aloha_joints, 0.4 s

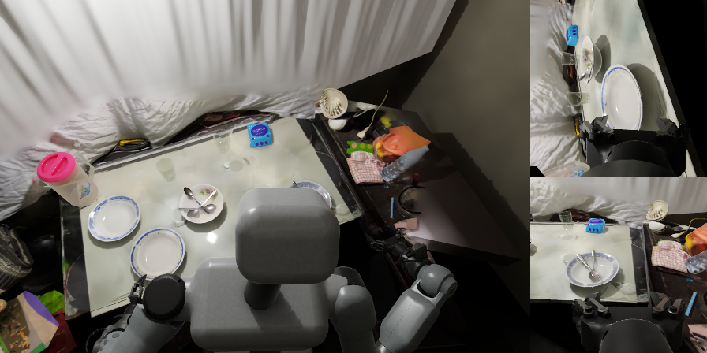R joints 84 -74 -85 117 3 -29 -79, 298 -455 227, 76 29 -58, 37 -93 2, 89. L joints 147 -59 -56 -112 57 -8 -21, 138 429 94, 82 -6 -57, -57 4 -82, 88. Camera -142 9 1372, 51 -3 -86, -2 -100 3
[2.562, -1.035, -0.974, -1.962, 0.993, -0.139, -0.367, 0.99, 1.467, -1.295, -1.482, 2.041, 0.054, -0.507, -1.382, 1.00]

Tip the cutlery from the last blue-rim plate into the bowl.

[2.631, -1.049, -1.035, -2.024, 0.966, -0.153, -0.358, 1.00, 1.467, -1.295, -1.482, 2.041, 0.054, -0.507, -1.382, 1.00]
